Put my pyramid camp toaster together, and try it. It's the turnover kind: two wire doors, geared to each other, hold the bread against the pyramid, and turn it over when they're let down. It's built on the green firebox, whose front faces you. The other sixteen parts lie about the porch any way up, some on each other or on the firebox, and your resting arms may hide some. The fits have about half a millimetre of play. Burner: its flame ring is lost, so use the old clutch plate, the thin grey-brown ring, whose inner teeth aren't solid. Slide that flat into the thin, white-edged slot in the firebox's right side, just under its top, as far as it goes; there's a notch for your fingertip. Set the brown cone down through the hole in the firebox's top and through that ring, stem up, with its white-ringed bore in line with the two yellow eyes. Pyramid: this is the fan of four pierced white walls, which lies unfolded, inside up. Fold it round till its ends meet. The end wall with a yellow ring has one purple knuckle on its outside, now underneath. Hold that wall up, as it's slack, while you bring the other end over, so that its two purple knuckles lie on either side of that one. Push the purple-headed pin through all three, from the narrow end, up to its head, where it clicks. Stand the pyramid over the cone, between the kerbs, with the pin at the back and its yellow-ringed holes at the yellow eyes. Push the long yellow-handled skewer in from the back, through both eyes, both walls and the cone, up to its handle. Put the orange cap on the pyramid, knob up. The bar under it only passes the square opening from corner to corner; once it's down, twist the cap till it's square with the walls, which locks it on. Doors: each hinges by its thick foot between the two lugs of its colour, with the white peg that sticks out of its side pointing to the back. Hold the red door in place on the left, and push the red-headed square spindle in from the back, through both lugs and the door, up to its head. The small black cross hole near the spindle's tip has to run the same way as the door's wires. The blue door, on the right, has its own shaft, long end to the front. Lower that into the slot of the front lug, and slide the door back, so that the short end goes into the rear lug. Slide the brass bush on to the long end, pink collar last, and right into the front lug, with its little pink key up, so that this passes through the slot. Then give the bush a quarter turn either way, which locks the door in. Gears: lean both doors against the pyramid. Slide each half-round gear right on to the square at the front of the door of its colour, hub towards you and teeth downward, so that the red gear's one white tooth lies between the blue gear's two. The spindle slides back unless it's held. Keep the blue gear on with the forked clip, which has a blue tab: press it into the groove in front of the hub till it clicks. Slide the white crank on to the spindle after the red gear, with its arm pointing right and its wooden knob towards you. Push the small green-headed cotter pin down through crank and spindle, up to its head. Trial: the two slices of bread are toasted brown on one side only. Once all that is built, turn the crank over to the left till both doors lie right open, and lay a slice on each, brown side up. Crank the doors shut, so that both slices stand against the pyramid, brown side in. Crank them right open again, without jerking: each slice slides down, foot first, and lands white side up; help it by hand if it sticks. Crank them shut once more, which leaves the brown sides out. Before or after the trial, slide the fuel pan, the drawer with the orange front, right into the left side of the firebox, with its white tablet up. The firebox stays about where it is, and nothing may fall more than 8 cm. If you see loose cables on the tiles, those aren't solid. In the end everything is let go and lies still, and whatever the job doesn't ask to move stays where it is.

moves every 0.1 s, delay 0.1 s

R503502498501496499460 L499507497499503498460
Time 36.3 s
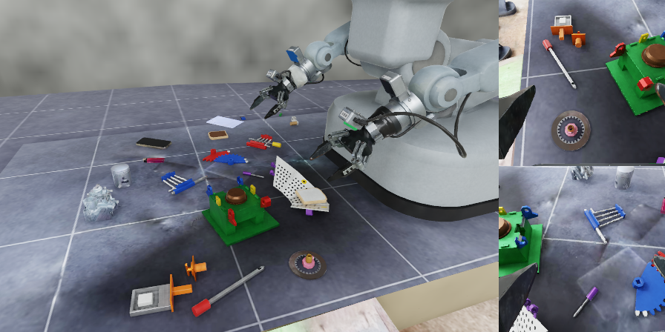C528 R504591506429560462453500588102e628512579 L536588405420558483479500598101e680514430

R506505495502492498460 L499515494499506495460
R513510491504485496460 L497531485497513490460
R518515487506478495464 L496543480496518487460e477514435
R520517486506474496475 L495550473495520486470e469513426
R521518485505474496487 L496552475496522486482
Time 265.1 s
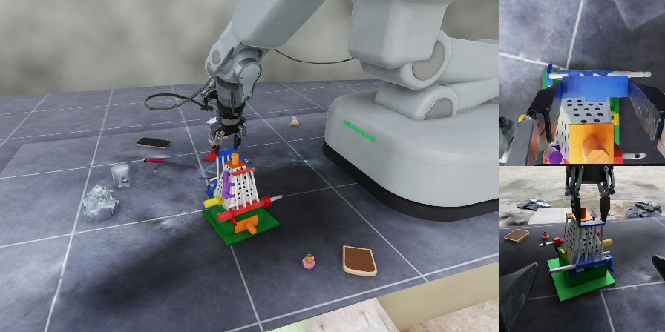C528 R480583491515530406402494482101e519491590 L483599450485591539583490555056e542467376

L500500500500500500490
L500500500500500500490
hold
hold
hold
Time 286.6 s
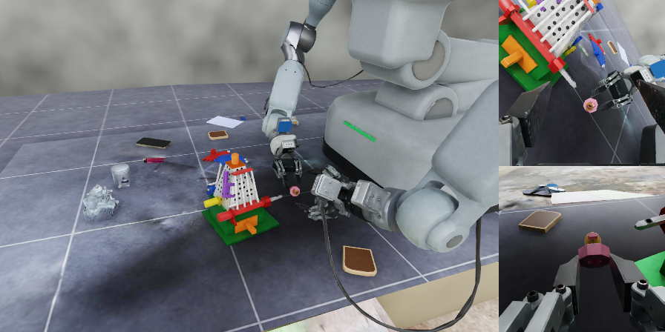C528 R534628446514532406401497485028e547535570 L527597407442530576541430558088e609493350

L478458459487501520513
Re508503500 L482465466489501517500e516484495
Re508503500 L484471471491501514500e514489497
L490481482494501509500
L494489487496500505500
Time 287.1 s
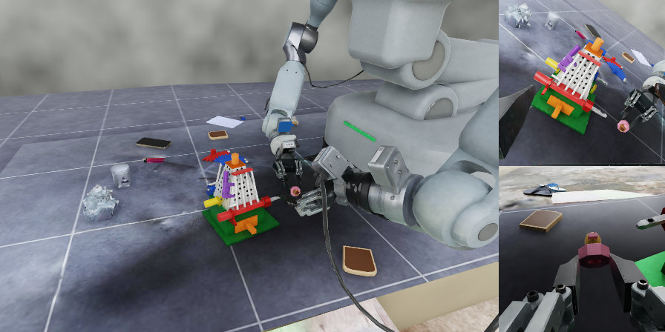C528 R534628446514532406401498485028e549535571 L520581391436527572558455568101e615485347

R496500502503504499490 L497495494498500502500
R493500505505508498490 L498498498
R488498511507516497490
R484497514510522495490
R485494515510525494490
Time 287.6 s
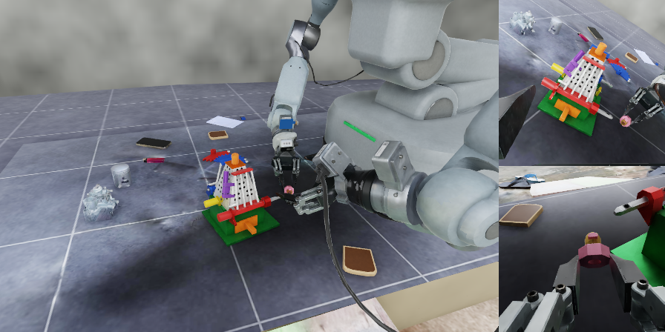C528 R529630451496544410400503506028e554533577 L519580389436527572559457568101e615484347

R483491513509526495490
R483492514508526495490
R483493515507527496490
R481494516506528496490
R483495515505528496490
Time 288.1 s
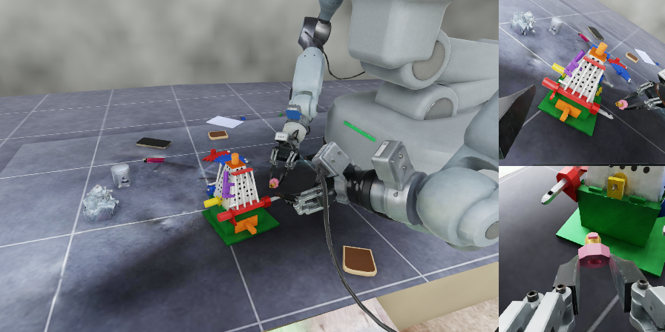C528 R518629460459559430416505554028e566531583 L519580389436527572559457569101e615484347

R482495514504526497490
R484496514504525498490e517510487
R487497512503520500490e513510486
R492498506502514502490
R496500505501509501490
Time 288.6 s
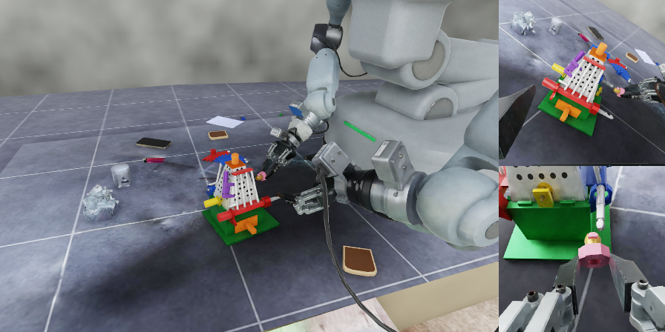C528 R510627466437563455443502582028e575535578 L519580389436527572559457569101e616484347

R497501504501506501490
R497501504501503501490 Le505502501
Le505502501
R499501502
R499501502
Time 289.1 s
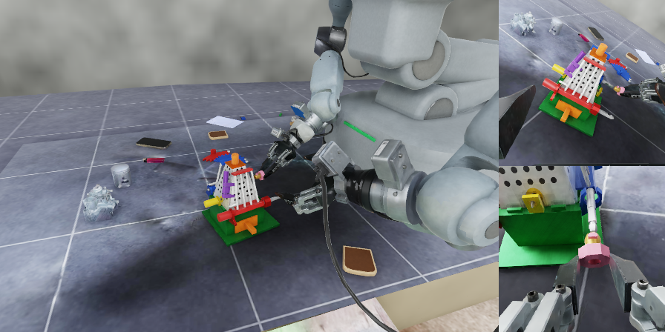C528 R509627466434563458447501585028e578537576 L519579389436527572559457569101e616484347

R499501502
R499501502
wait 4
R499500500499501501490
R499499501
R498500499
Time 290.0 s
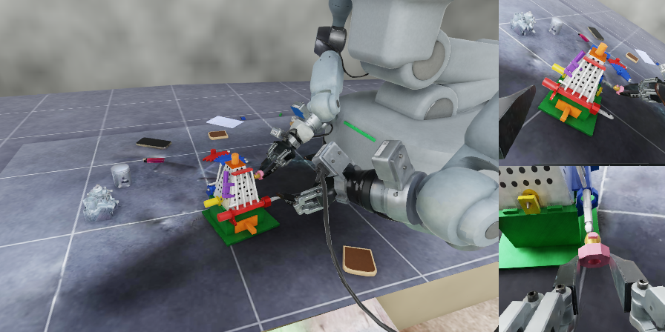C528 R508627467433562458448501585028e578537576 L519580389436527572559457569101e616484347

R496500496
R493500495
R493500495
R493498494
R500500500
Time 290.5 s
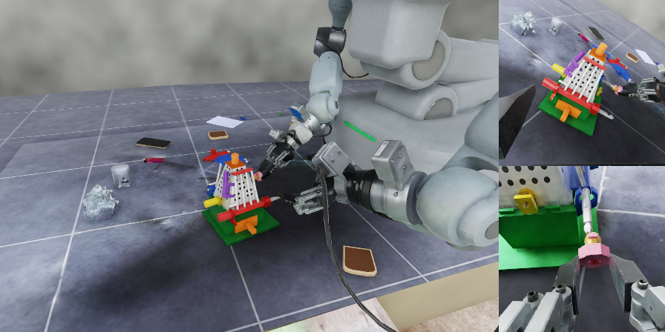C528 R507628467434563459448500585028e578537575 L519580389436527572559457569101e616484347

R500500500500500500490
hold
R499499498
R500499498
R500499498
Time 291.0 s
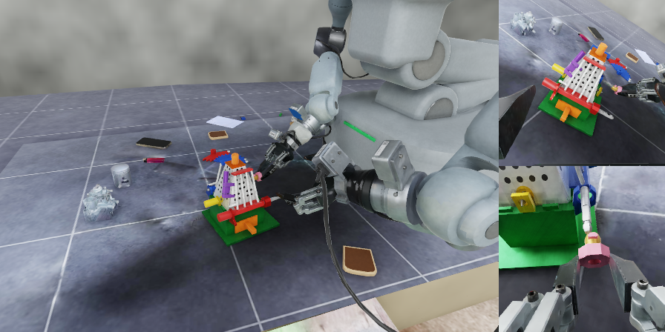C528 R507628467434563459448500585028e578537575 L519580389436527572559457569101e616484347

R501496496499499501490
R502494494498499501490
R504494496
R505496499
R504498500
R503500499
R502500499
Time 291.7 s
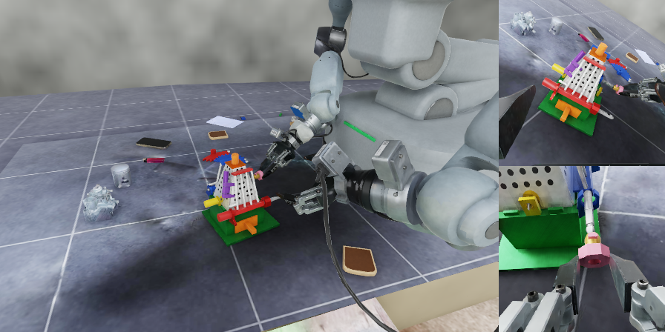C528 R508627466433561458447501585028e578537576 L519580389436527572559457569101e616484347

R502500499
R502500499
R502500499
R502500499
R502500499
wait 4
R500499499500500501490
hold
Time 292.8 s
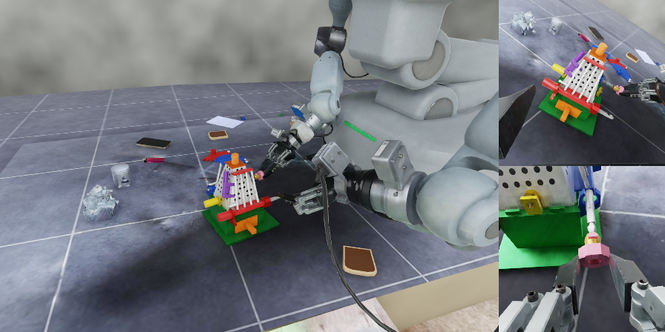C528 R508627466433561458447501585028e578537575 L519580389436527572559457569101e616484347

R498501498
R495501498
R493501497
R493501498
R491499497
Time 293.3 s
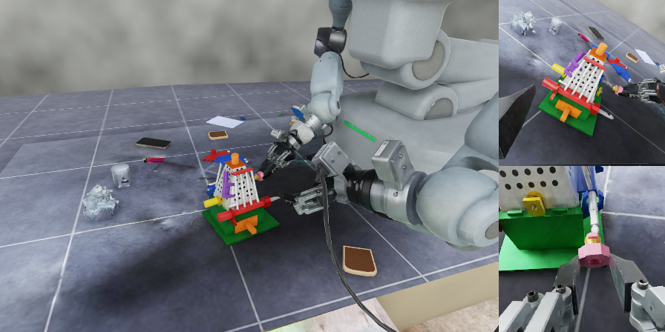C528 R508627465433561458447501585028e578537575 L519580389436527572559457569101e616484347

R500500500
R500500500500500500490
hold
hold
R498500500
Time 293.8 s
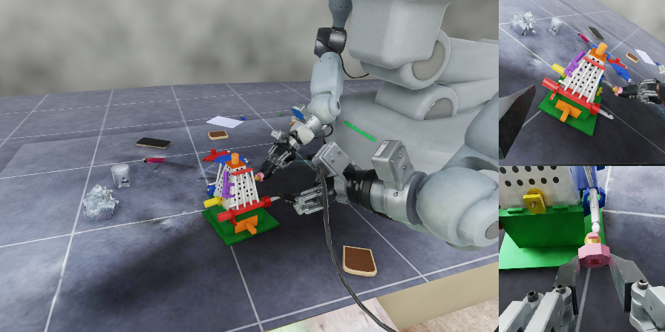C528 R509628465434562458447501585028e578537575 L519580389436527572559457569101e616484347

R498500500
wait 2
R497499503
R496498505500500501490
R498498505
R502499504
R503499503
